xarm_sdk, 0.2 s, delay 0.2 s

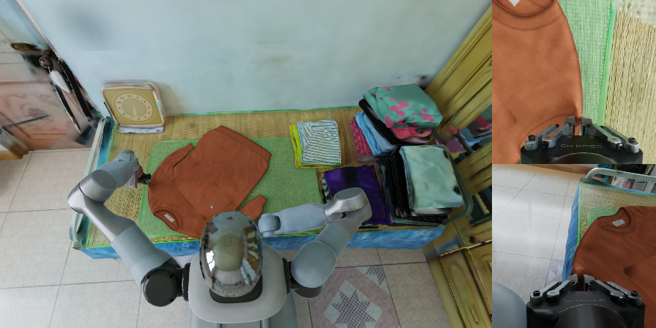R 250 103 81, 4 82 -58, 99 5 15, 10. L 551 468 84, 16 1 -99, -2 100 0, 10. Camera -105 -26 1368, 50 -2 -86, -6 -100 -1
right.set_servo_cartesian([249.9, 102.8, 81.5, 165.7, -53.6, 104.4])
right.set_gripper_position(80)
left.set_servo_cartesian([550.5, 467.7, 83.7, 179.7, 9.1, -178.8])
left.set_gripper_position(81)

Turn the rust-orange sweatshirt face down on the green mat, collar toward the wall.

right.set_servo_cartesian([262.0, 57.7, 107.1, 157.2, -54.8, 115.9])
right.set_gripper_position(0)
left.set_servo_cartesian([513.5, 455.9, 110.1, 182.4, 7.3, -169.7])
left.set_gripper_position(0)
